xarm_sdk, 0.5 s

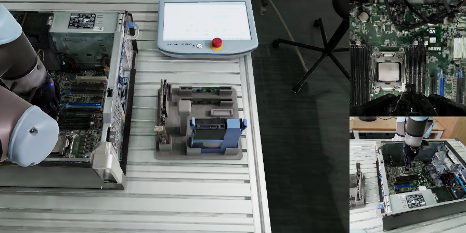R 381 -70 89, 0 0 -100, 100 0 0, 0. Camera 60 -361 734, 46 2 -89, 2 -100 -1
arm.set_servo_cartesian([381.0, -69.6, 89.3, -179.8, -0.1, 90.0])
arm.set_gripper_position(2)

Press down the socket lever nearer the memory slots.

arm.set_servo_cartesian([380.8, -81.3, 72.6, -179.7, -0.1, 90.0])
arm.set_gripper_position(1)
